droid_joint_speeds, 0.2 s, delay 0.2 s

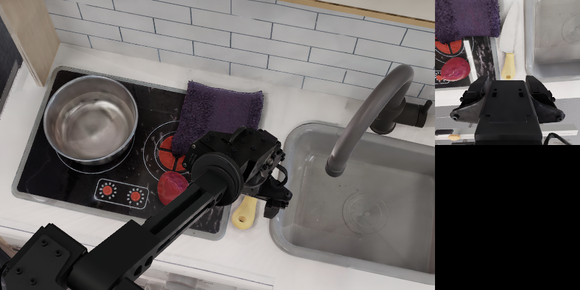R joints -21 8 30 2 51 -20, 266 -97 65, 0 1 -100, -5 -100 -1, 56. Camera 5 -131 848, 38 10 -92, 25 -97 0

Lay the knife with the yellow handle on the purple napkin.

[-0.01, 0.11, 0.09, 0.01, -0.21, -0.02, 0.00]
